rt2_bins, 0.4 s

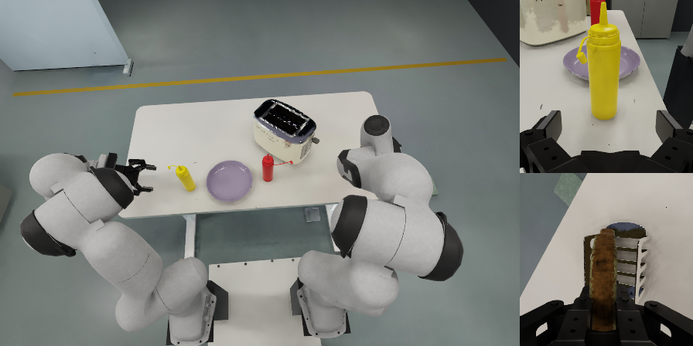R 486 -492 113, 27 -34 -90, -57 70 -43, 12. L 426 380 104, 0 -93 -37, -100 0 1, 85. Camera -82 -31 1036, 48 -1 -88, -5 -100 -2

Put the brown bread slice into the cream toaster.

0 127 129 130 128 128 128 255 128 128 128 128 128 128 0
